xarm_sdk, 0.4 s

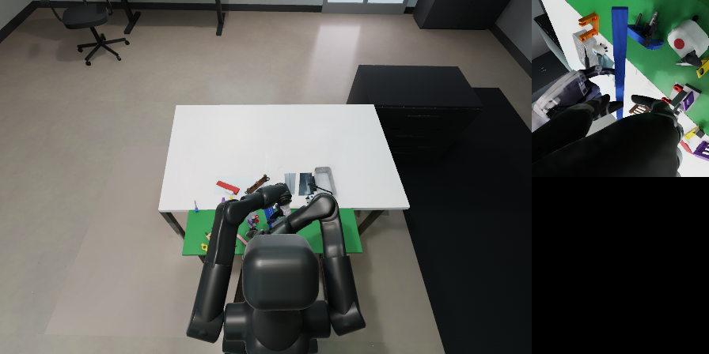R 349 2 177, 68 -48 -55, -11 68 -72, 25, tips 2 90 167, 2 135 185, -10 96 122, -27 101 119, -48 106 117. L 401 -23 150, -26 64 -72, 20 -70 -69, 55, tips -5 91 166, -4 161 173, 7 110 114, 24 113 115, 42 111 114. Camera -88 40 1249, 56 -3 -83, -4 -100 1
right.set_servo_cartesian([349.2, 2.2, 176.7, -127.5, 24.2, -142.8])
right.set_gripper_position(230)
right.move_thumb(2.4, 90.4, 166.7)
right.move_index(1.6, 135.2, 185.1)
right.move_middle(-10.4, 95.9, 121.6)
right.move_ring(-27.3, 101.2, 119.3)
right.move_little(-47.8, 105.9, 117.5)
left.set_servo_cartesian([401.4, -23.0, 149.6, -136.5, 2.8, 18.8])
left.set_gripper_position(494)
left.move_thumb(-5.2, 90.7, 166.1)
left.move_index(-3.8, 161.0, 173.2)
left.move_middle(6.6, 109.7, 114.2)
left.move_ring(24.3, 112.5, 115.4)
left.move_little(42.3, 110.6, 113.6)

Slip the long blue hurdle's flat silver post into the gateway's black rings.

right.set_servo_cartesian([357.1, -2.0, 170.8, -127.5, 24.1, -142.7])
right.set_gripper_position(212)
right.move_thumb(2.4, 90.8, 166.5)
right.move_index(1.6, 134.3, 184.9)
left.set_servo_cartesian([401.6, -22.9, 149.6, -136.5, 2.8, 18.8])
left.set_gripper_position(84)
left.move_thumb(-5.2, 90.6, 166.2)
left.move_index(-3.8, 160.8, 173.2)
